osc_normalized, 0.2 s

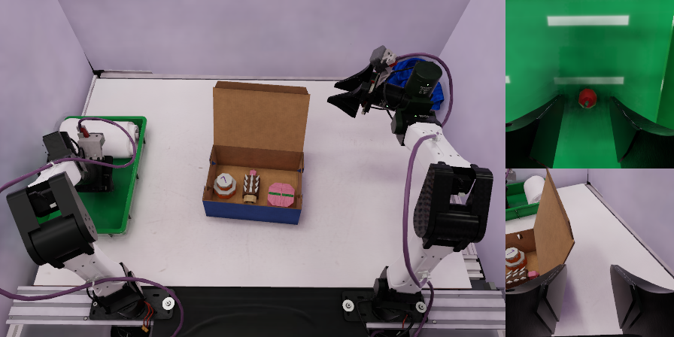R 455 -189 270, 41 91 0, 91 -41 2, 49. L 319 445 26, 53 -1 -85, -1 -100 0, 49. Camera -178 9 943, 52 1 -85, 1 -100 0

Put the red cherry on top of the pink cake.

[-0.004, -0.010, -0.005, 0.000, 0.003, -0.007, -0.07, -0.006, 0.005, -0.002, 0.000, 0.000, 0.000, -0.08]
